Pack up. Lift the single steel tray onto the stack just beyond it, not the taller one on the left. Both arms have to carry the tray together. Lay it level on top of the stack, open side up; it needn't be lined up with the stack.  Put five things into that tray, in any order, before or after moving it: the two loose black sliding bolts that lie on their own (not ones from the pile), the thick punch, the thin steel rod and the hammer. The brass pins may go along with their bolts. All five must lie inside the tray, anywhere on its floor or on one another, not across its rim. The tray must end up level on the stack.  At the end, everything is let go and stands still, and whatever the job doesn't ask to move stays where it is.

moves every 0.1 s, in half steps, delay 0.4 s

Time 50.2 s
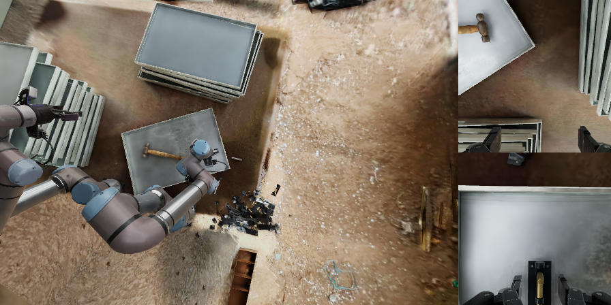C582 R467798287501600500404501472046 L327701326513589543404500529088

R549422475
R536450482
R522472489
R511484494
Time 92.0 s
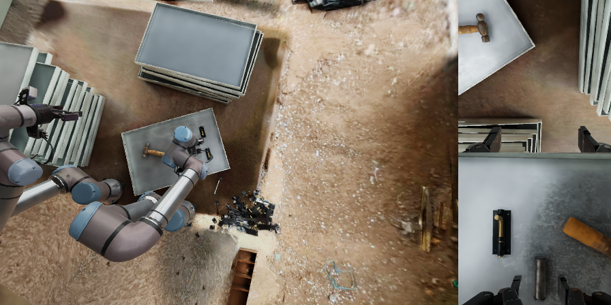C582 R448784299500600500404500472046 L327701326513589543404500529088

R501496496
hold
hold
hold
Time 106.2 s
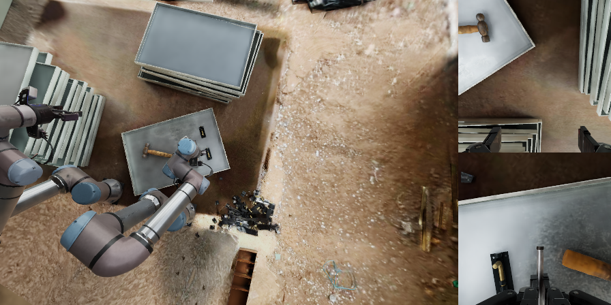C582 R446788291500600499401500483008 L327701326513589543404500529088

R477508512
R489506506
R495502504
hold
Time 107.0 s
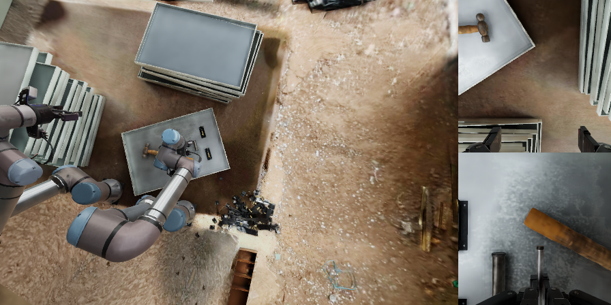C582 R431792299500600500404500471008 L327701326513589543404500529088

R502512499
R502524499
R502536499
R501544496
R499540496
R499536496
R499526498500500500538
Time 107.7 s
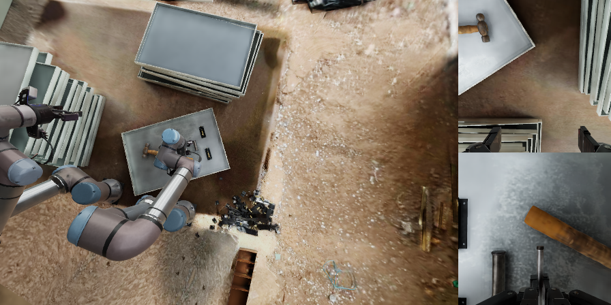C582 R431794300500600500404500471008 L327701326513589543404500529088

R499520498500500500538
R499512498500500500538
R499508498500500500538
R499484496500500500526
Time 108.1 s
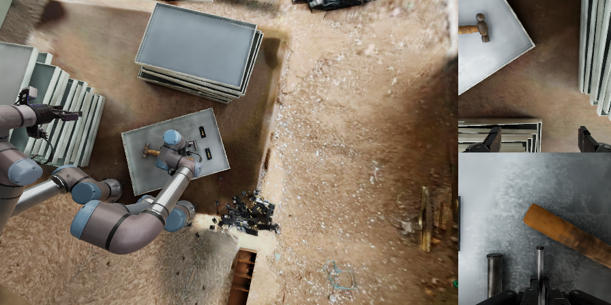C582 R431798300500600500404500472008 L327701326513589543404500529088

R499460496498500501511
R510424499
R522392501
R559378506
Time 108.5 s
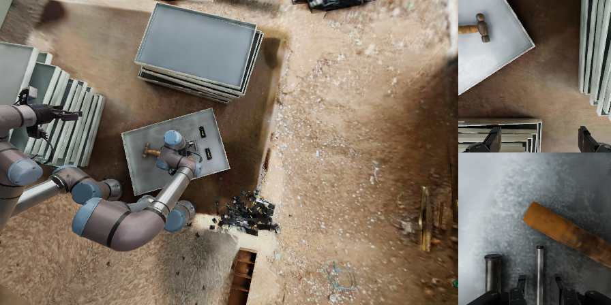C582 R431799300500600500404500472046 L327701326513589543404500529088

R589374508
R604386510
R606398509
R580426507
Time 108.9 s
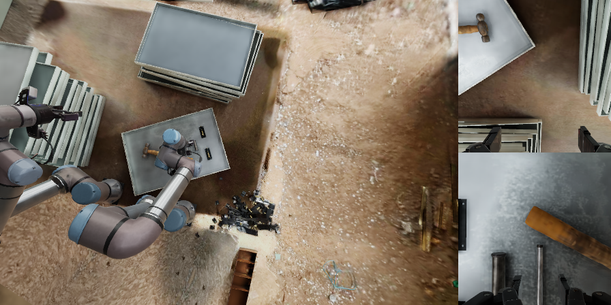C582 R433790300500600500404500472046 L327701326513589543404500529088

R554452503
R532472500
R516486499
R508492499
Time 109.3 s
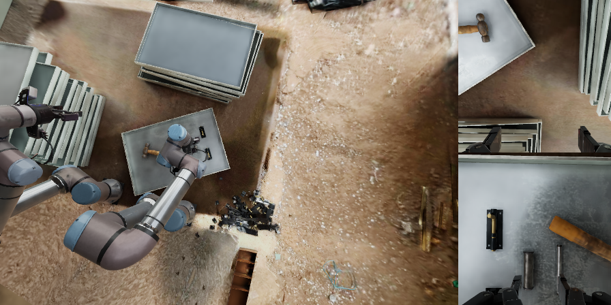C582 R445777301500600500404500472046 L327701326513589543404500529088

R504494499
hold
hold
hold
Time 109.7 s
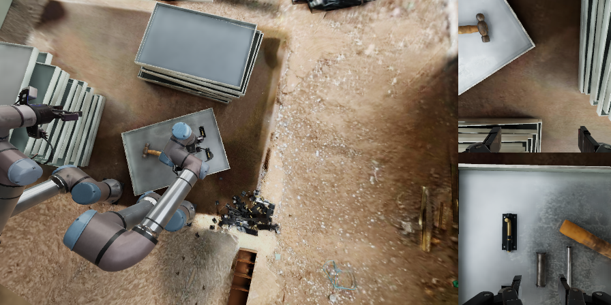C582 R448774301500600500404500472046 L327701326513589543404500529088

hold
hold
hold
R506510504503500503500
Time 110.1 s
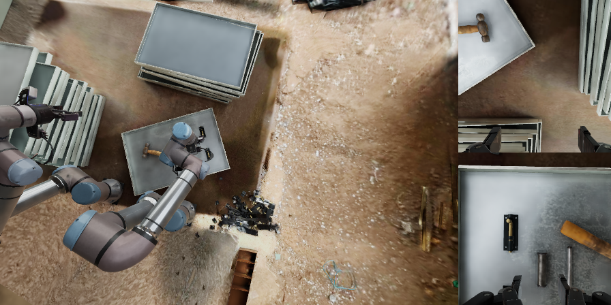C582 R449773301500600500404500472046 L327701326513589543404500529088

R526528515512500511500
R558552527524502522500
R595574538540502533500
R633584545556502536500
R664582543573502535500
R685568531584502525500
R688548516587504513500
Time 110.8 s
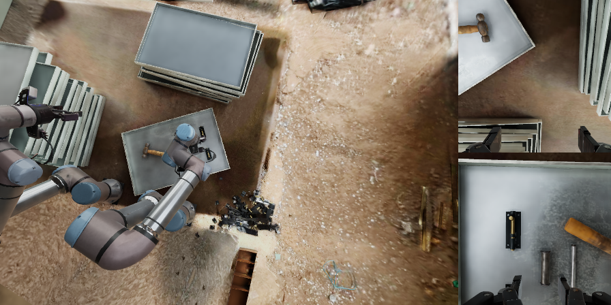C582 R453777303494600506404496472046 L327701326513589543404500529088

R675528499579506503500
R638514490563506498500
R593506488543504496500
R554502491526502496500
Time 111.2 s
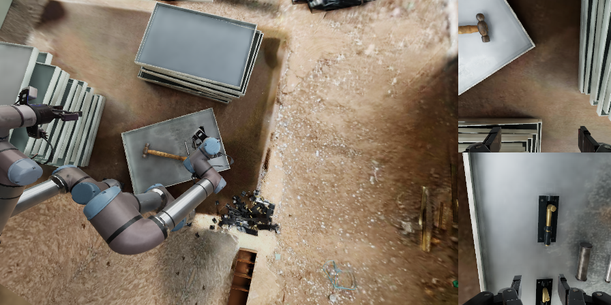C582 R472787309481592535405491471046 L327701326513589543404500529088

R528500495514502497500
R512500498506500498500
R506502498
hold
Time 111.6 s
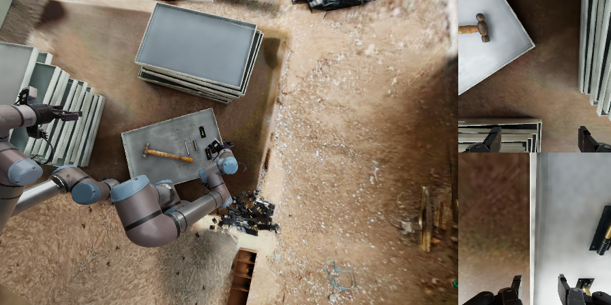C582 R488788308482580557404499471046 L327701326513589543404500529088

hold
L503504497
L510518492497498499500
L522540482492494496500
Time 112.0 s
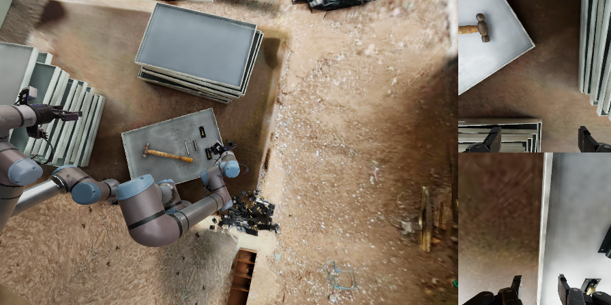C582 R490788308483579559404501471046 L327701326513589543404500529088

L534566470489490493500
L545594458485484492500
L554620442480480492500
L561644429477476493500
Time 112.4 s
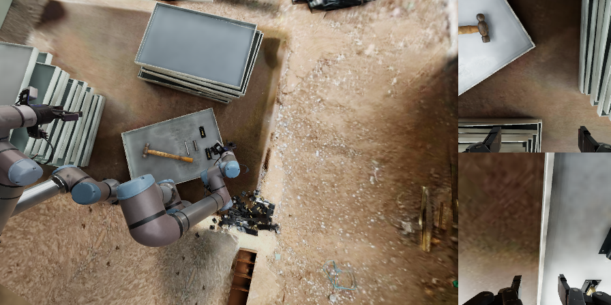C582 R490789307483579559404501471046 L327702325513589543404500529088

L561664417475472494500
L559680405473468494500
L552692396473466496500
L544700391474464498500
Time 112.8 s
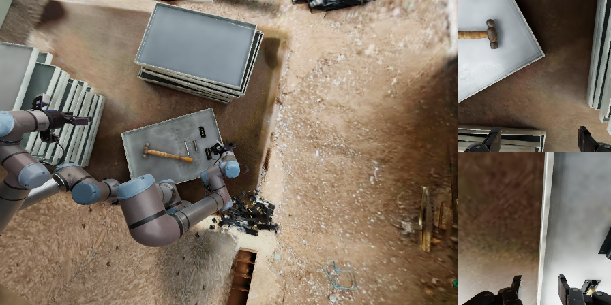C582 R490789307483579559404500471046 L333714320513592537403505522088

L532704388475462502500
L520704390478462505500
L507702394481462506500
L494694401484462509500
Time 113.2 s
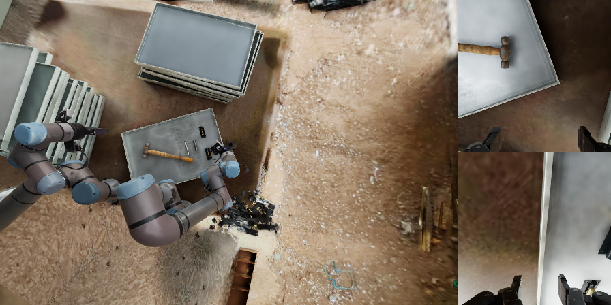C582 R489789307483579559404500471046 L340736308511595528401509508088

L485682410489464510500
L478666421490466509500
L475648432495470510500
L475626445497474509500
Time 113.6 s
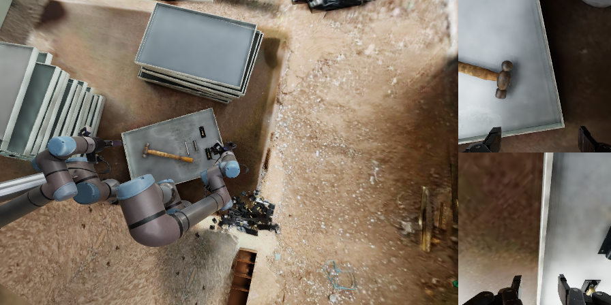C582 R489789307483579559404500471046 L343760295505598521401507491088

L477602457498480507500
L482574470499484504500
L488548483499490503500
L492528490501494502500
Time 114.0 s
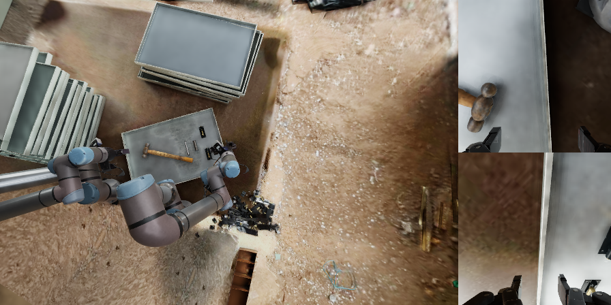C582 R489789307483579559404500471046 L340780286498599517403502477088

L496514495
L499506498
hold
hold
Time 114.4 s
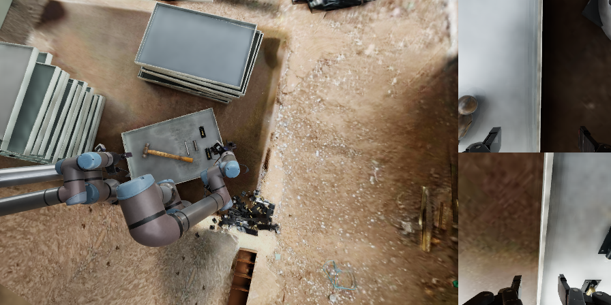C582 R490789307483579559404500471046 L338788282495599516404500471088

hold
hold
R498512501500500500490 L500512500500500500460
R498524501500500500490 L500524500500500500460
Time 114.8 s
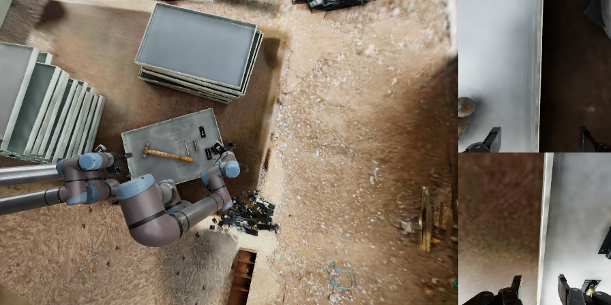C582 R490789307483579559404500471046 L338789282495598517404500471088

R496524501500500500490 L500524500500500500460
R496520499 L500518500
R496514499 L500512500500500500462
R496508499 L500506500500500500476
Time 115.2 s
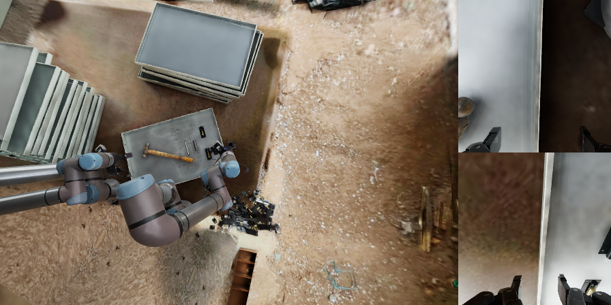C582 R490789308483579559404501471046 L338790282495598517404500471088

R496504499 L502502499500500500489
R496504499 L502500499500500500489
R497502499
hold
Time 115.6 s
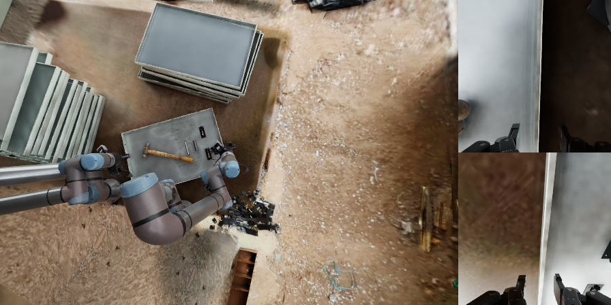C582 R490791308483579559404501471036 L338792282495598517404500471048

hold
hold
hold
R498512501 L500510500493500498500
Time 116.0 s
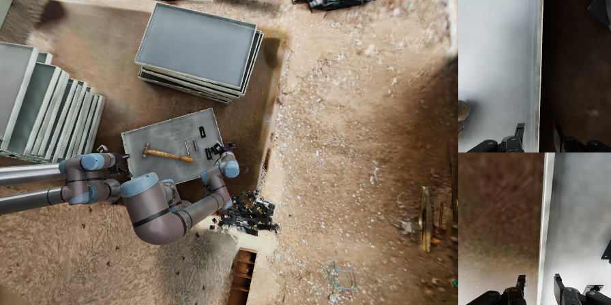C582 R489792307483579559404501471036 L338792282495598517404500471036

R497522499501502502500 L500522500488500496500
R497524499 L500524500488500496500
R498526501 L498530501491500497500
R500528500 L498530501493500498500
R500524500 L497528499
R500522500 L497524499
R502516499500500500464 L497518499498500501464
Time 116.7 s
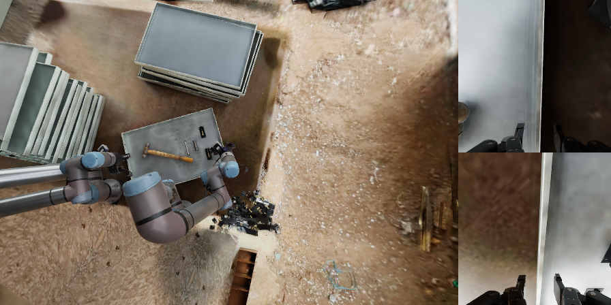C582 R489794307483579559404500472036 L338794282496599513404500471036

R503510501500500500464 L497512499500500500464
R503506501500500500464 L497508499500500500464
L497504499
R503500501502500499478 L498504501500500500477
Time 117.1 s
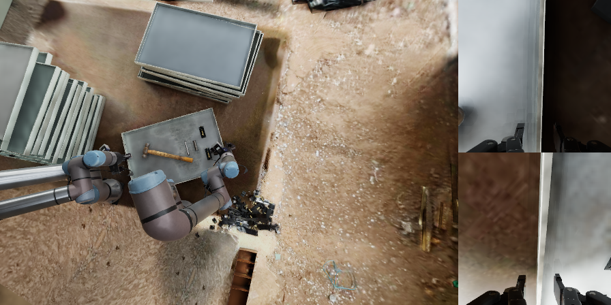C582 R489797307483579559404500472036 L338797282497599511404500471036

R503500501502500499493 L498502501500500500491
hold
hold
R500492500 L500494500
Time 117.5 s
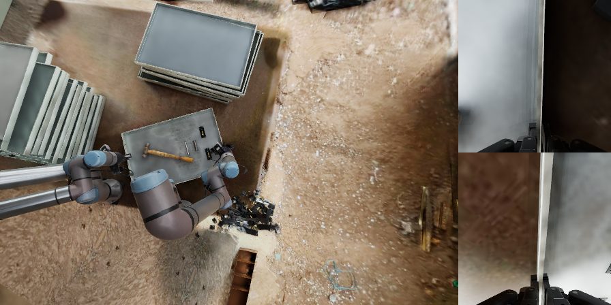C582 R489798307482579559404499472004 L338798282496599511404500471004

R500484500 L497486499
R500468500 L497470499
R500452500 L500454500
R503446501 L502448499
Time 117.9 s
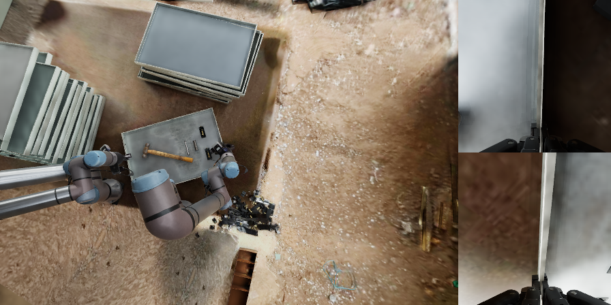C582 R489798307482579559404500472004 L338798282497599511404500471004

R503444501 L503446501
R503458501 L503458501
R503470501 L503472501
R503482501 L502482499
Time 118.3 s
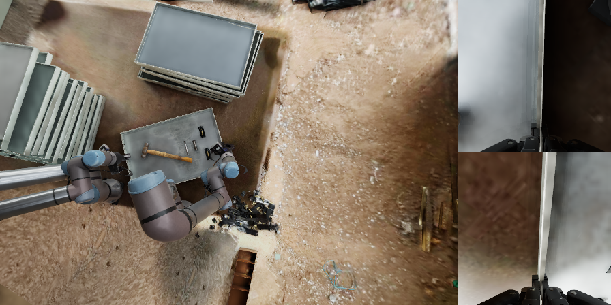C582 R488794307482579559404499472004 L338795282496599511404500471004

R503488501 L502490499
R503492501 L502494499
R503494501 L502496499
R503496501
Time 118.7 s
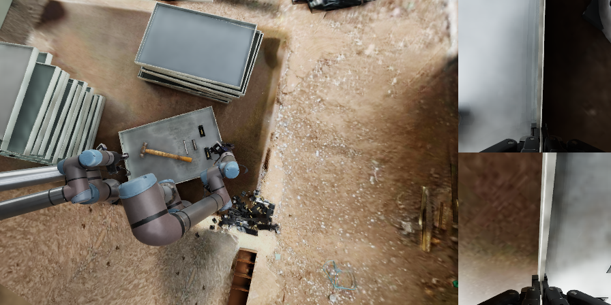C582 R489790307482579559404499472004 L338790282496599511404500471004

hold
hold
hold
hold
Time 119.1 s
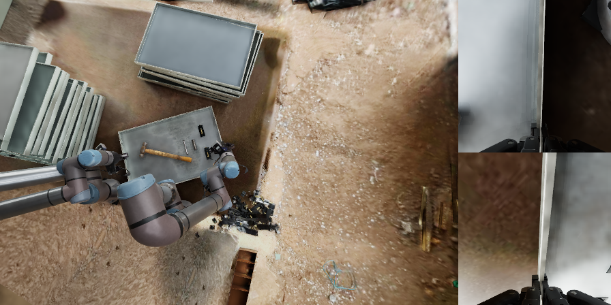C582 R489789307482579559404499472004 L338790282496599511404500471004

hold
R500498500500502500496 L498500513500502500496
R499496498500504500496 L496498525500506500496
R499496498500506500496 L493496536500508500496
R499494496500508500496 L491494543500508500496
R499494496500510500496 L492494547500510500496
R499494496500510500496 L490494547500510500496
R498494494498510501496 L491494549500510500496
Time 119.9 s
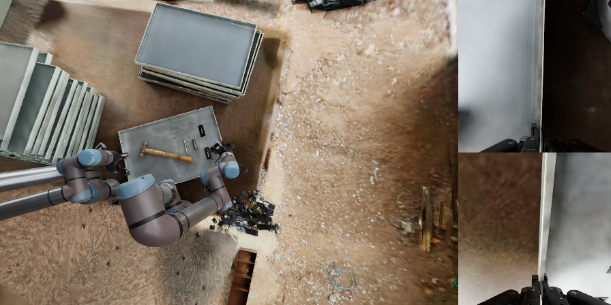C582 R489789307483578560404500473004 L338789284497599511404500472004

R498494494498510501496 L491494549500510500496
R498496494498510501496 L493494549500510500496
R498496494499510498496 L493494549500510500496
R498496494499510498496 L493494549500510500496
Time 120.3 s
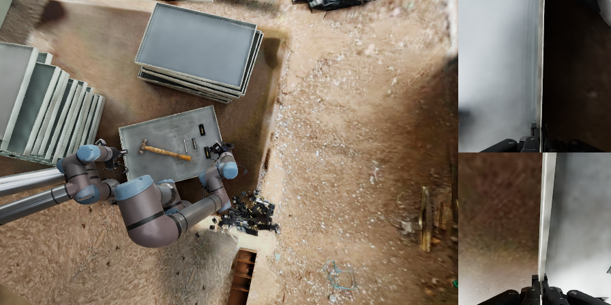C582 R489788307485578560403500477004 L337788289498599511403500476004

R496494495499510498496 L493494549500508500496
R496494495500510500496 L493494549500508500496
R496494495500510500496 L493494549500508500496
R496494495500510500496 L493494549500510500496
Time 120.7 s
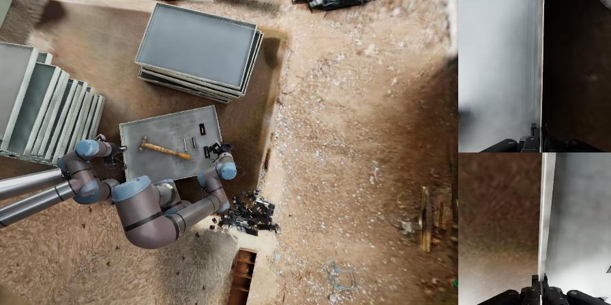C582 R489787307488579561402500481004 L336788295498599511402500480004

R496494495500508500496 L493494549500510500496
R496494495500508500496 L494494551500510500496
R496494495500508500496 L494492551500510500496
R494492496498510501496 L494492551501510502496
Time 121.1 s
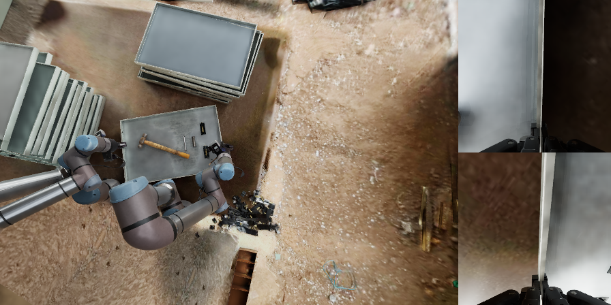C582 R488786306491579561401500485004 L336787301499599511401501484004

R494492496498510501496 L493492549501510502496
R494482496498512501496 L494482557501510502496
R494472494500512500496 L494472563500512500496
R494444494500512500496 L495442556500510500496
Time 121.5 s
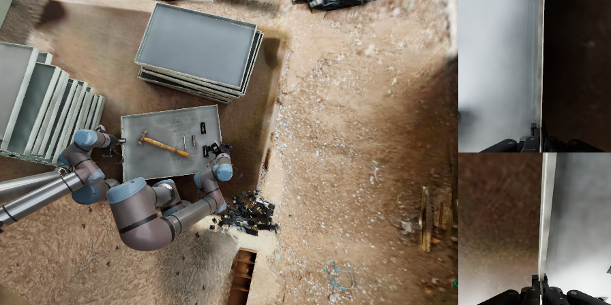C582 R488785306493578562401500489004 L335786306499599511401501488004

R494418496500510500496 L495418548500510500496
R494392496500506500496 L496390533500506500496
R497370497 L496370520
R497358499 L497356509
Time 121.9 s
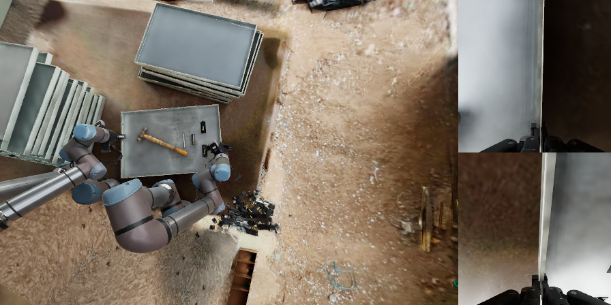C582 R487782306496578562400500493004 L335783313500599512400500493004

R499350498 L497348505
R499346498 L496344501
R499344498 L496342501
R503346516 L501346516
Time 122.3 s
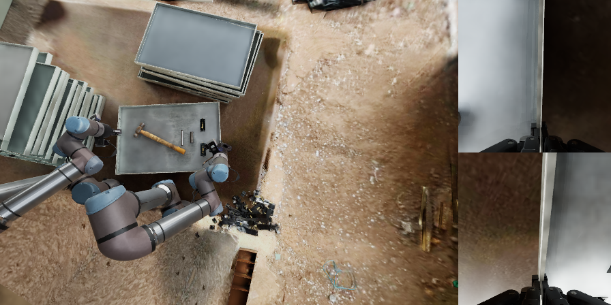C582 R487769305497578562400500496004 L335770317500599511400500495004

R506350532 L504350532
R514366561 L512366561
R519382584 L517380583
R526394603 L523394602
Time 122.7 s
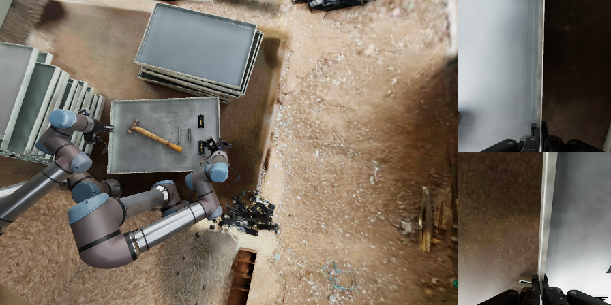C582 R487751305497578562400500496004 L335751318500599511400501495004

R530404615 L526402611
R528418609 L524416606
R524430599 L522428598
R521446582 L518444578
